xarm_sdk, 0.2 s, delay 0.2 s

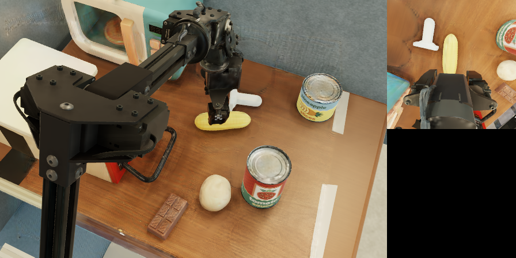R 382 1 68, 3 0 -100, -85 -53 -2, 48. Camera 8 -147 593, 50 25 -83, 44 -90 0
arm.set_servo_cartesian([382.2, 1.0, 68.5, -178.8, -0.9, -57.8])
arm.set_gripper_position(836)

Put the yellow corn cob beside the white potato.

arm.set_servo_cartesian([389.2, -0.1, 67.2, -178.7, -0.9, -60.3])
arm.set_gripper_position(842)
